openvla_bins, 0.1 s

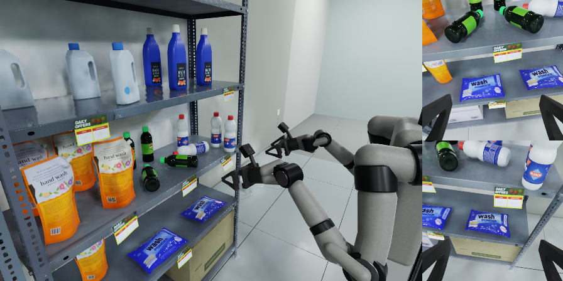R 285 38 1160, -79 19 58, 49 -36 79, 89. L 77 130 893, -71 12 69, 67 -18 72, 89. Base. Camera 552, 0 -94 -34

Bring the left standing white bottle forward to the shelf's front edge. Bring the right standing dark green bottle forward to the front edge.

119 115 133 131 122 137 252 119 114 133 135 128 137 253 128 128 128
